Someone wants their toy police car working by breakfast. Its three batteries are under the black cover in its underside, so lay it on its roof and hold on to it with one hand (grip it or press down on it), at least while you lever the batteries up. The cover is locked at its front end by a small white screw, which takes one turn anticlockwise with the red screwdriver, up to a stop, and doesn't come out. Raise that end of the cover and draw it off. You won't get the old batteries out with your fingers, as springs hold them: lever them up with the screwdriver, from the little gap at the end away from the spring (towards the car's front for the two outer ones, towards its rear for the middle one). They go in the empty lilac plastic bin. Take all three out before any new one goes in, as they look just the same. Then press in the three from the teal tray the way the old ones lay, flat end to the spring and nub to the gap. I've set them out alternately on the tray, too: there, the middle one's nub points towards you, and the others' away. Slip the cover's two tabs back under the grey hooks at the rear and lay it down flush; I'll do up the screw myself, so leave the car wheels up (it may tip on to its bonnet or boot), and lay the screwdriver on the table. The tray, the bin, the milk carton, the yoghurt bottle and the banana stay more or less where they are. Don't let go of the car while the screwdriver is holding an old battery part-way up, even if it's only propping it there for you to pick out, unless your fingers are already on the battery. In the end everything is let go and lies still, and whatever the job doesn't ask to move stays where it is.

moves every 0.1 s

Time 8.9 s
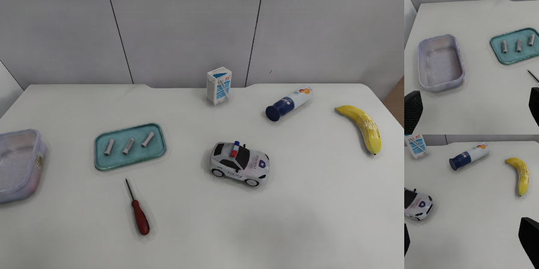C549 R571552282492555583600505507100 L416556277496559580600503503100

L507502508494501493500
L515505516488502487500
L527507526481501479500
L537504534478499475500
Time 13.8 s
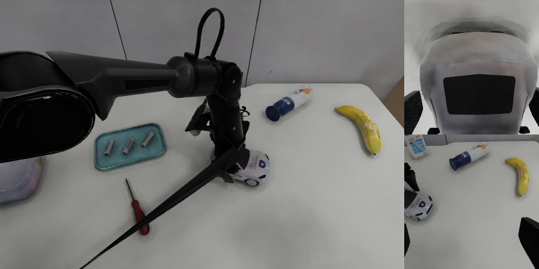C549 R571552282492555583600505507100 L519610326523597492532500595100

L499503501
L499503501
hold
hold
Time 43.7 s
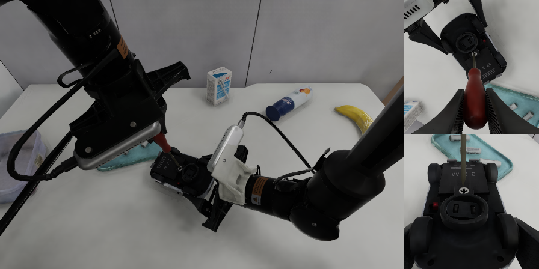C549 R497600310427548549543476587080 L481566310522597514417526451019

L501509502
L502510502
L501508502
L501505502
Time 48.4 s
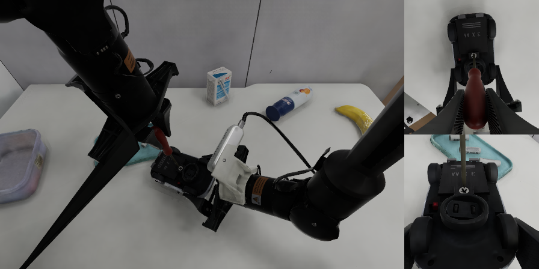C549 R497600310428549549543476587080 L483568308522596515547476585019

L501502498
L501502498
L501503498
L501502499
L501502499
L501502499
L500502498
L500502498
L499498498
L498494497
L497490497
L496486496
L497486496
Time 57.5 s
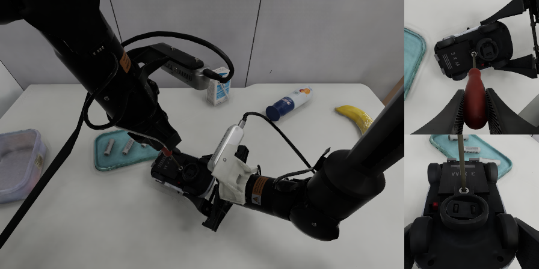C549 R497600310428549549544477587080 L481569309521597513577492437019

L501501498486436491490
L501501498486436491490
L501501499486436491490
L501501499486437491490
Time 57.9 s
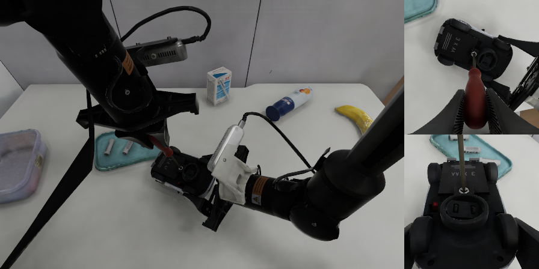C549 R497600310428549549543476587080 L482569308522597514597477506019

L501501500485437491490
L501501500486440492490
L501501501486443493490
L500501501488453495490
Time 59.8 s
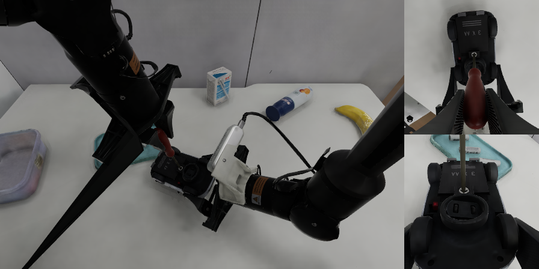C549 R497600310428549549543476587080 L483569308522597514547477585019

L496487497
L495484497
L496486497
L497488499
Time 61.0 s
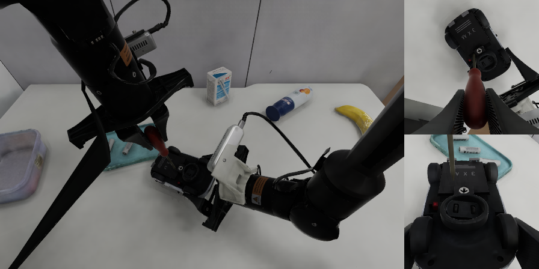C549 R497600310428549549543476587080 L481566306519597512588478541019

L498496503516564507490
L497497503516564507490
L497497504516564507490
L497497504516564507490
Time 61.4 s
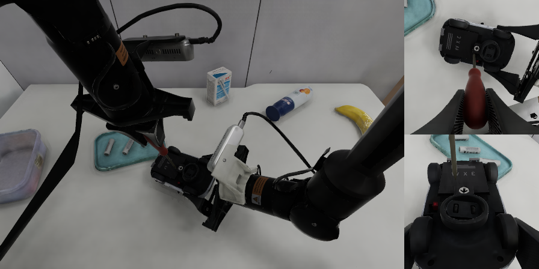C549 R497600310428549549543476587080 L480566307519598512594486469019

L498497505516564507490
L499496505516564507490
L499496505516564507490
L500496505516564507490
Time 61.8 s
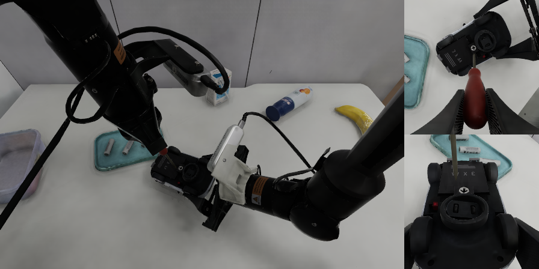C549 R497600310428549549543476587080 L480566308518598512549502413019

L501496505516564507490
L501496506516564507490
L502495506516564507490
L503495507516564506490
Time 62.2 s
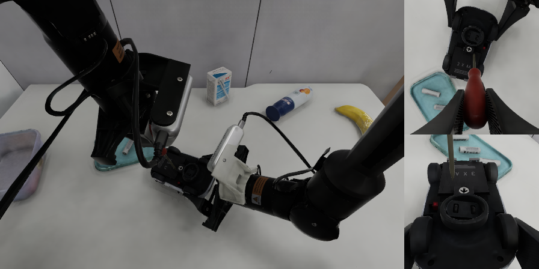C549 R497600310428549549543476587080 L480566308518597512478517404019

L504495506515560506490
L504496506514557506490
L505496505511547505490
L505496505510539504490
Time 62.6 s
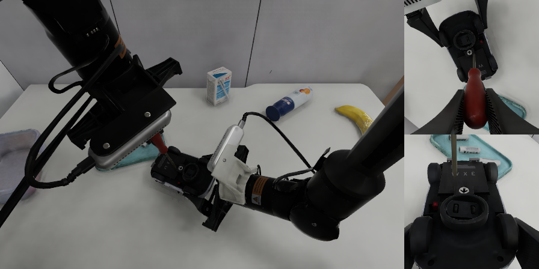C549 R497600310428549549543476587080 L480566309519597513425523437019

L504497504506523501490
L503497503503511499490
L503497503502503499490
L502497502
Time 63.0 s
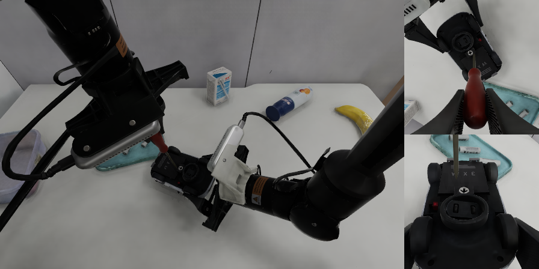C549 R497600310428549549543476587080 L480566309519597513417523450019

L503498502
L503497502
L502498502
L502498502
L502498501
L501499501
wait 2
L502502502
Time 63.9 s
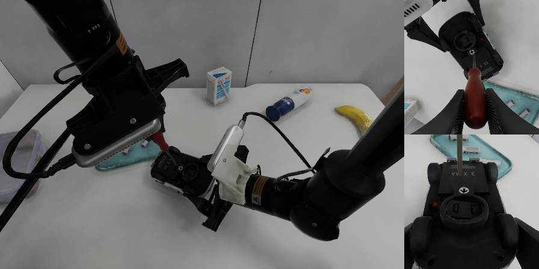C549 R497600310428549549543476587080 L481565310520597514417524450019

L504505502
L504507503500500499490
L504509502
L503511501
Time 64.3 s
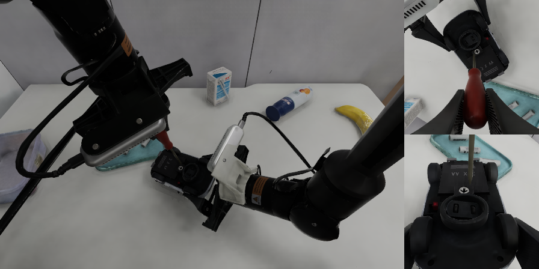C549 R497600310428549549543476587080 L482566311521596515417526450019

L502513500
L500511499
L499508498
L499506497
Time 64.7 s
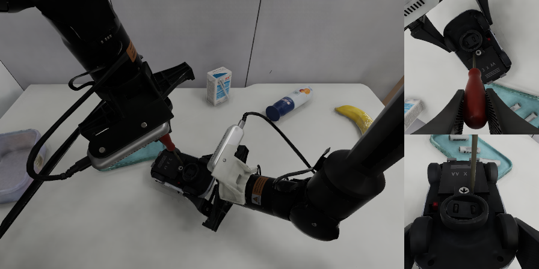C549 R497600310428549549543476587080 L483568311521596515417526450019

L498506498
L498506497
L498506497
L498505497
L499505498
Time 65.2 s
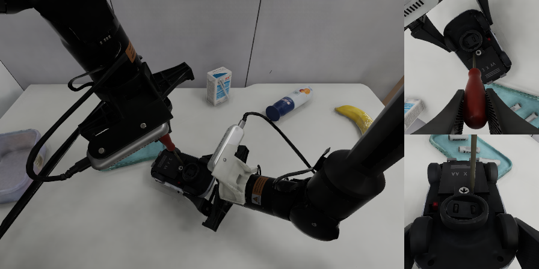C549 R497600310428549549544477587080 L483568311522596516417527450019

L499505498
L499504498
L499504498
L499504498
L499504498
L499504498
L499504498
L499504498
L499504498
L498504498496490499490
L498504498494479497490
L498504497490462495490
L497504497487451493490
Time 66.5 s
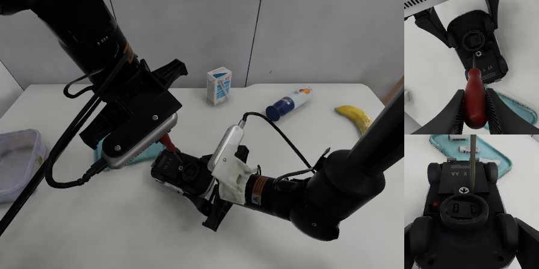C549 R497600310428549549544477587080 L482568311522596516434527430019

L497505497485442492490
L497505497484438491490
L498504497483436491490
L498504497484436491490
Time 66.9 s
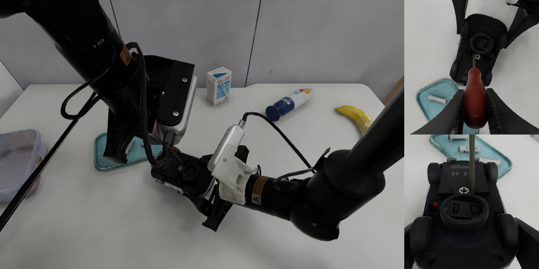C549 R497600310428549549544477587080 L482568310523596515497516401019

L499504497484436491490
L499504496484436491490
L499504497484436491490
L499504497484436492490
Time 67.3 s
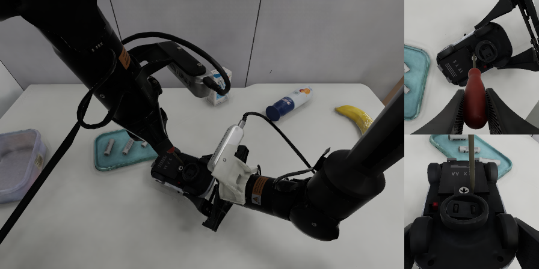C549 R497600310428549549543477587080 L482568309523596515564497423019

L500504497484436492490
L500504498484436492490
L500504498484436492490
L500504499484436492490
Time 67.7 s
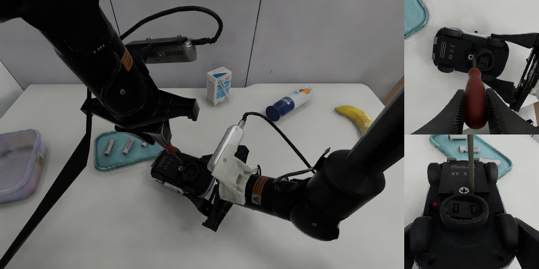C549 R497600310428549549543477587080 L483568309523596515597478486019

L500503499484436492490
L500503500484436493490
L500503500484440493490
L500503501485443494490
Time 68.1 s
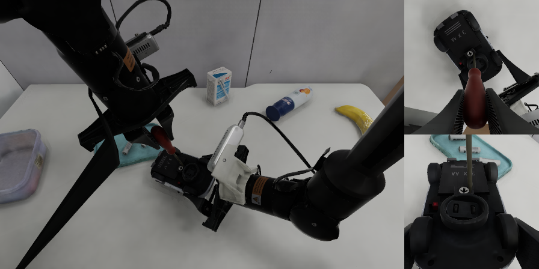C549 R497600310428549549543476587080 L483568308524596515578472555019

L500503501488453496490
L499503501490461497490
L499504500493477499490
L498504500496489501490
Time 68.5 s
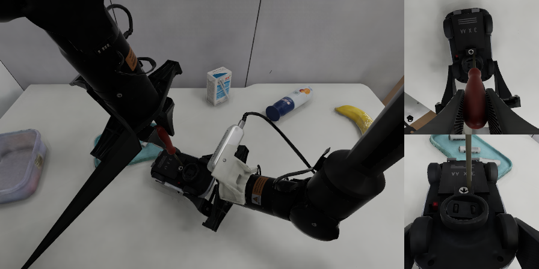C549 R497600310428549549543476587080 L484568308524596515548475584019

L498504500498497503490
L498504501499499503490
L498504501499500503490
L498504501499500503490
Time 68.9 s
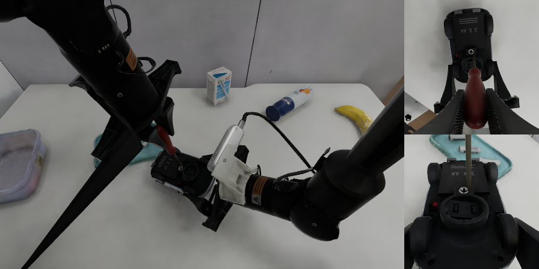C549 R497600310428549549543476587080 L484568308524596515547475584019

L498504501499500503490
L498504500
L498504500
L498504500
L498504500
L498504500
L498504500
L497500499
L497497498
L497494498500500503490
L497490497
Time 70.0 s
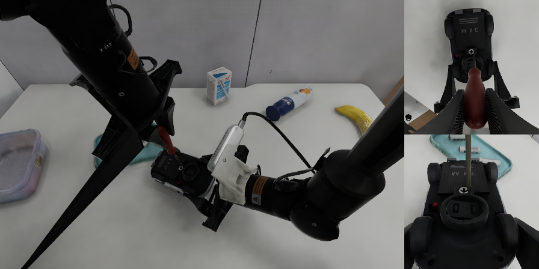C549 R497600310428549549543476587080 L484568308523596514547476585019

L497491498
L498490500
L499489502
L499490502
L499490502505512502490
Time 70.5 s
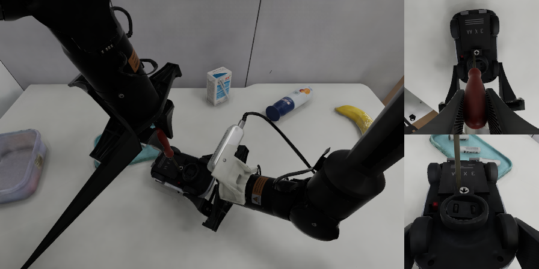C549 R497600310428549549543476587080 L483568307521597513549478585019

L499490501508525503490
L498491501512543506490
L499491502515555507490
L498491502517563508490
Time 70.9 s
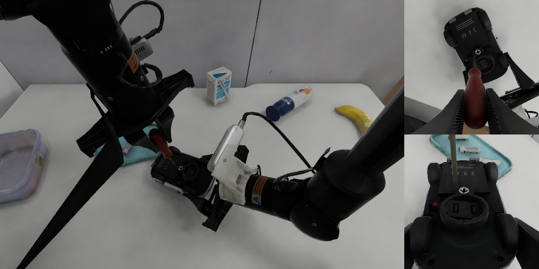C549 R497600310428549549543476587080 L483568307519597512582477552019

L497491502518567509490
L496491503518569509490
L496491504518570509490
L496491505518570509490
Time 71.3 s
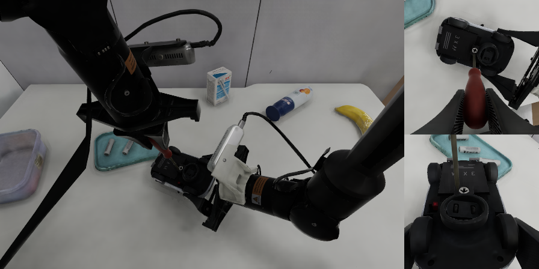C549 R497600310428549549543476587080 L482568307519597512596485476019

L496491505518569508490
L497491505518569508490
L497491505518569508490
L499490506518569508490
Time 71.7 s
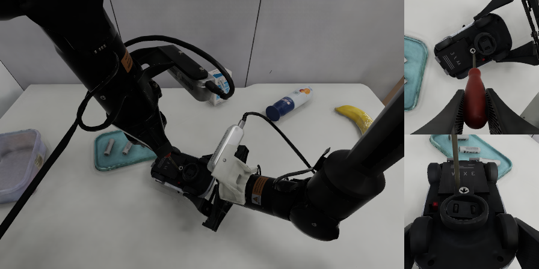C549 R497600310428549549543476587080 L481569308518598513550502414019

L500490506518569508490
L501490505518568508490
L502489506517567508490
L503489506515559506490
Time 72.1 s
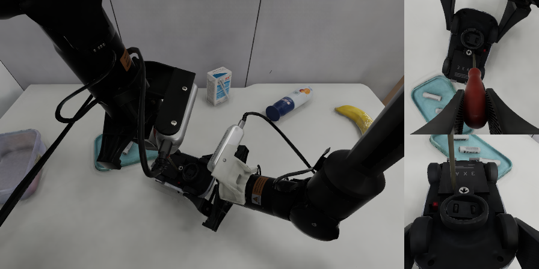C549 R497600310428549549543476587080 L481568308518597513475517405019

L503489507514551505490
L503491506510535503490
L504493505507523501490
L503493505505511499490
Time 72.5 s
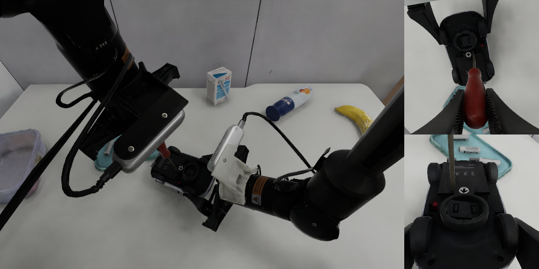C549 R497600310428549549543476587080 L481569308518598513439521423019

L503492505504505498490
L503491505503501497490
L503491505503500497490
L503491505503500497490
L503491505503500497490
L503491505502500497490
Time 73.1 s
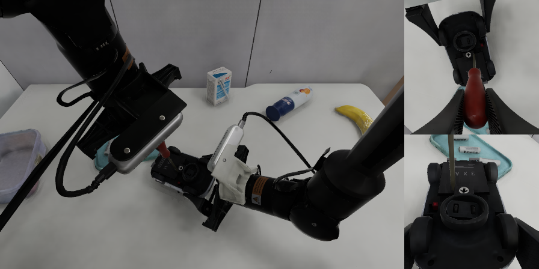C549 R497600310428549549543476587080 L481569309518597513437522425019

L503492505502500497490
L503493504502500498490
L502496501
hold
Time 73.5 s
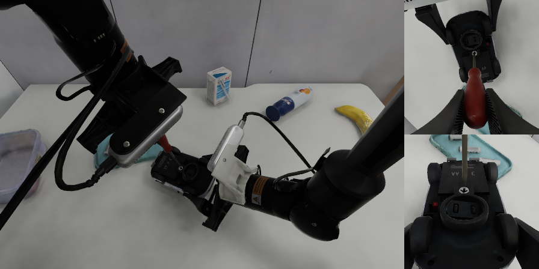C549 R497600310428549549543476587080 L482567310520597515437524426019

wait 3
L500502500
L499504501499499500490
L500506501
L500508501
L500510501
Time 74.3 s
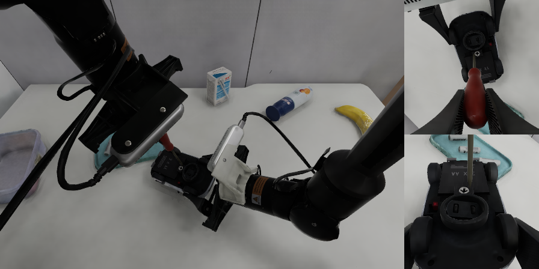C549 R497600310428549549543476587080 L482566311521596516438526426019

L499512500
L498512499
L497511499497500502490
L497510499497500502490
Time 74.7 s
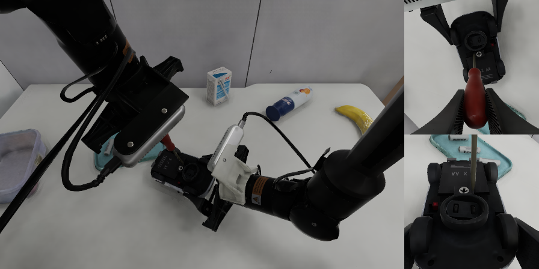C549 R497600310428549549543476587080 L483567311522596516438526426019

L497510498497500502490
L498509498
L498509498
L497507498
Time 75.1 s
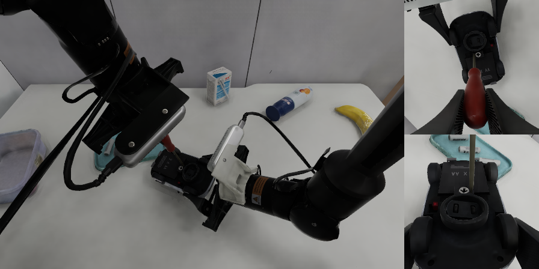C549 R497600310428549549543476587080 L483568311522596515438526426019

L497506498
L498506498
L498506498
L498506498
L498505498
L498505498
L498505498
L498505498
L498505498
L498505499
L498504498
L498505498
L498505498
L498504499
L498504499
L497500498
L497497497
L496493496
L495489496
L495490497
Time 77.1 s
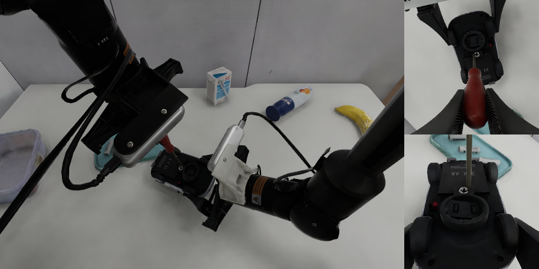C549 R497600310428549549543477587080 L482568310521597514438524425019

L496490498
L500489500
L501490501
L501491501
L501492501
L502493501
L502494501
L502494501
L502494501
L502494501
L502494501
L502494501
L502495501
L502495501
L501495501
L502495501
L501496501
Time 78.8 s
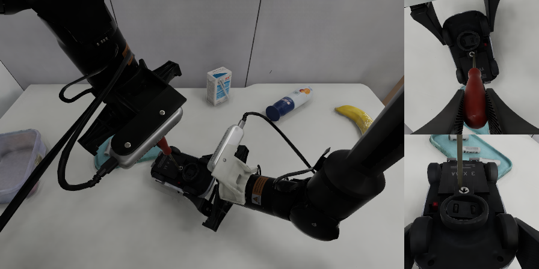C549 R497600310428549549543476587080 L481568310520597513438523425019

L501496502
L501497502
L501497502
L500498501
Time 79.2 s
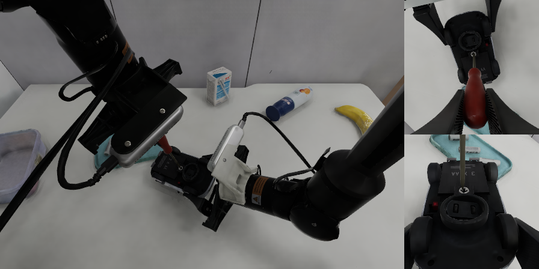C549 R497600310428549549543476587080 L482568310520597513438523425019

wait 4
L499501500
L499502500
L499503500
L499503500
L499504500
L499505500
L499505500
L499505500
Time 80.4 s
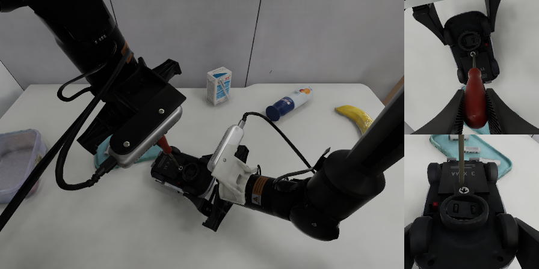C549 R497600310428549549543476587080 L481568310520597513438523425019

L499505501
L500506501
L500506502
L501506502
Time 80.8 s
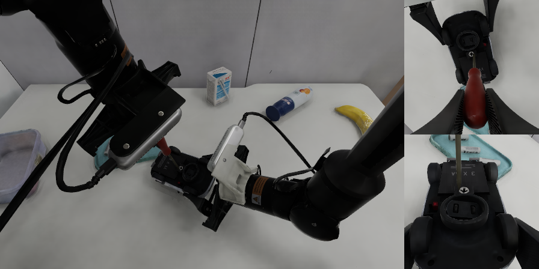C549 R497600310428549549543476587080 L481568310520597513438523425019

L501505501
L501505501
L501505501
L501505501
L501504501
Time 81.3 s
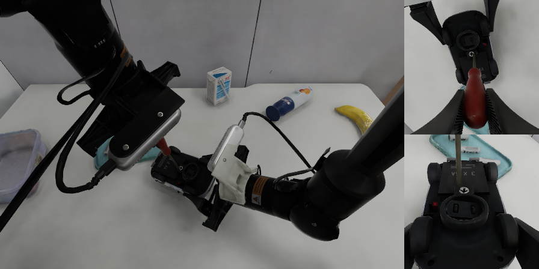C549 R497600310428549549543477587080 L481568310520597514438523425019

L501504501
L501504501
L501504501
L501504501
L501503501
L501503501
L501503501
L501503501
L501503501
L501503501
L501503501
L501503502
L502503502
L502502502
L502502503
L503502503
L503502504
L503502504
L503502504
L503501503
L503501503
L503502503
L503502503
L503502503
L503502503
L503501503
L503502503
L503502503
L503501503
L503502503
L503501503
L502500502
L502500502
L502499502
L502499501
L501498501
L501498502
L501498502
L501498501
L501498501
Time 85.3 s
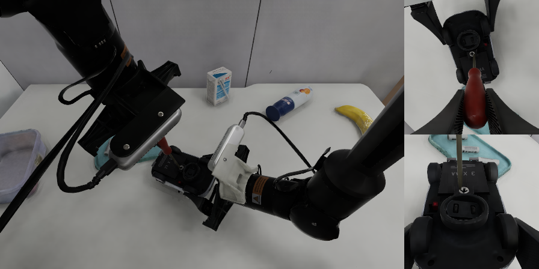C549 R497600310428549549544476587080 L481569310521597514438524425019

hold
L500498500
L499497499
L499497498
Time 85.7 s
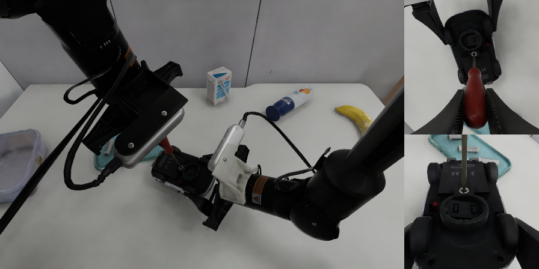C549 R497600310428549549543476587080 L482569311520597514438524425019

L498497498
L499497499
L499497499
L499498499
L499498499
hold
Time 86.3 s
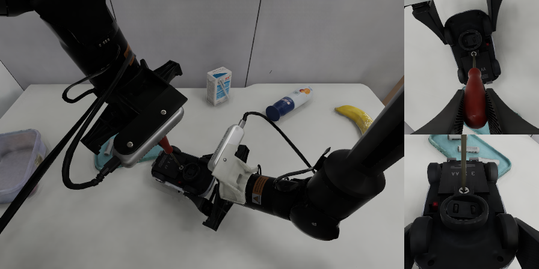C549 R497600310428549549543476587080 L482569311520597514438524425019

hold
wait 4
L500502500500499500490
L500502500500497499490
L500503500499496499490
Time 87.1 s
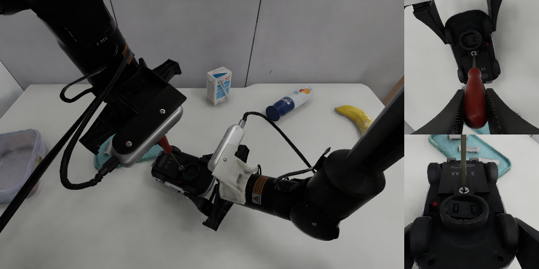C549 R497600310428549549543476587080 L481568311521597514439524425019

L500503499499495499490
L500503500499494499490
L501504500499494499490
L501504500498489498490
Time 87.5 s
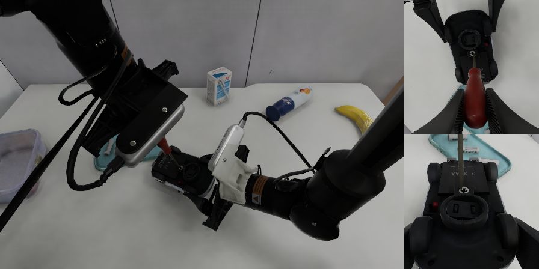C549 R497600310428549549543476587080 L481569310520597514444523421019

L501504500497484497490
L500504500495479497490
L500504500495476496490
L500504499493470495490
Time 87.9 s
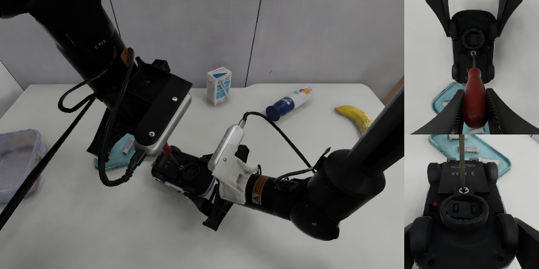C549 R497600310428549549543476587080 L481569310521597514464521409019

L500505499492464495490
L500504498490456493490
L500504498489451492490
L500504497488448492490
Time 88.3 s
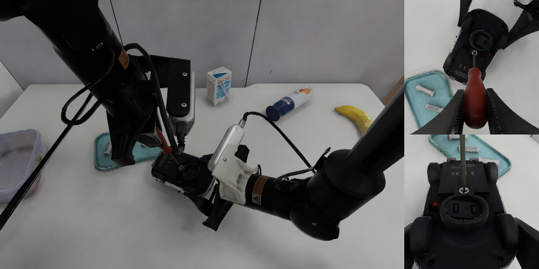C549 R497600310428549549543476587080 L481569310521597514512512401019

L501504497487447492490
L501504498487446492490
L501504498487446492490
L501504498488446492490
